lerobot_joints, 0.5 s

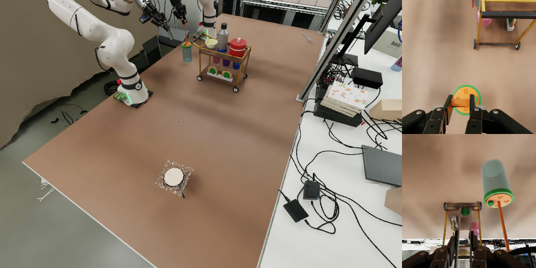R joints 19 -49 89 -126 -1 114 -80, -55 -46 275, 78 5 -63, -5 100 1, 28. L joints -6 -63 -72 -127 -38 105 -61, 42 50 295, 42 2 -91, 5 -100 0, 27. Camera 825 -1088 780, -30 52 -80, 87 49 -1
{"right_j1.pos": 18.8, "right_j2.pos": -48.5, "right_j3.pos": 88.7, "right_j4.pos": -125.8, "right_j5.pos": -0.8, "right_j6.pos": 113.8, "right_j7.pos": -80.0, "right_grip.pos": 32, "left_j1.pos": -5.9, "left_j2.pos": -63.4, "left_j3.pos": -72.0, "left_j4.pos": -126.8, "left_j5.pos": -37.6, "left_j6.pos": 105.0, "left_j7.pos": -61.4, "left_grip.pos": 31}

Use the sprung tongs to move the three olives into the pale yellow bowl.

{"right_j1.pos": 46.1, "right_j2.pos": -49.3, "right_j3.pos": 55.8, "right_j4.pos": -140.2, "right_j5.pos": 0.0, "right_j6.pos": 105.1, "right_j7.pos": -81.7, "right_grip.pos": 30, "left_j1.pos": -5.9, "left_j2.pos": -63.4, "left_j3.pos": -72.0, "left_j4.pos": -126.8, "left_j5.pos": -37.6, "left_j6.pos": 105.0, "left_j7.pos": -61.4, "left_grip.pos": 0}
